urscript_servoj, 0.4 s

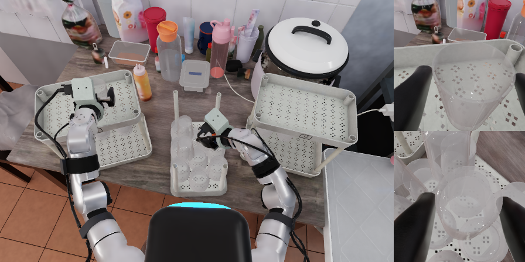R joints -77 -39 40 20 54 65 20, 408 -36 193, 51 56 -66, 73 -68 -1, 51. L joints -70 49 -1 36 -34 54 -5, 478 290 317, 94 9 -31, 10 -100 0, 68. Camera -4 6 907, 51 -1 -86, 1 -100 2
servoj([-1.3439, -0.6768, 0.7064, 0.3489, 0.9375, 1.1314, 0.3525]) # right
rq_move(89) # right
servoj([-1.2297, 0.8484, -0.0199, 0.6338, -0.5867, 0.9469, -0.0844]) # left
rq_move(31) # left

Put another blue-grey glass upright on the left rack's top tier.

servoj([-1.3021, -0.7712, 0.5558, 0.3149, 1.0263, 1.0732, 0.4197]) # right
rq_move(139) # right
servoj([-1.1902, 0.9333, 0.1264, 0.3319, -0.7226, 1.2407, 0.0069]) # left
rq_move(33) # left
